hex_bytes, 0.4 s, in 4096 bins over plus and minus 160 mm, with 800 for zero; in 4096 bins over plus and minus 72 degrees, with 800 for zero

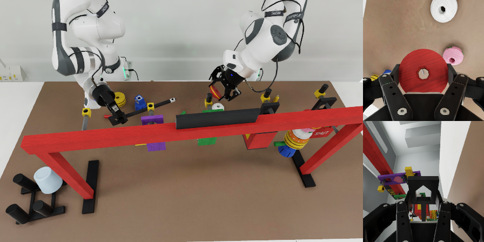R -206 652 484, 62 -5 -78, 13 99 4, 46. L 159 705 660, -43 89 12, 54 36 -76, 70. Camera 876, 1 81 58, 100 -2 0

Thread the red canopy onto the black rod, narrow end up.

800800800800800800EC63087987AE8CA5F6831A99
